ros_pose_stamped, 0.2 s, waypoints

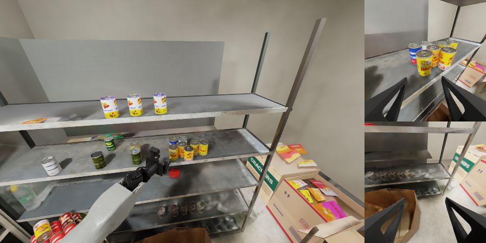R 438 -260 -422, 93 -1 -37, -1 -100 2, 89. L 681 168 76, 87 -45 -20, -46 -89 0, 74. Base. Camera 148 62 582, 89 1 -46, 1 -100 0
right_pose: {position: {x: 0.4382, y: -0.2598, z: -0.4222}, orientation: {x: 0.828, y: 0.002, z: 0.560, w: 0.009}}
right_gripper: {position: 0.0894}
left_pose: {position: {x: 0.6810, y: 0.1677, z: 0.0757}, orientation: {x: 0.753, y: -0.185, z: 0.613, w: 0.151}}
left_gripper: {position: 0.0741}
base: {forward: 0.0000, left: 0.0000, turn_left: 0.000}

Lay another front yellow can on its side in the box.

right_pose: {position: {x: 0.4383, y: -0.2598, z: -0.4220}, orientation: {x: 0.829, y: 0.002, z: 0.560, w: 0.009}}
right_gripper: {position: 0.0893}
left_pose: {position: {x: 0.6901, y: 0.1586, z: 0.0734}, orientation: {x: 0.756, y: -0.176, z: 0.613, w: 0.147}}
left_gripper: {position: 0.0758}
base: {forward: 0.0000, left: 0.0001, turn_left: 0.000}
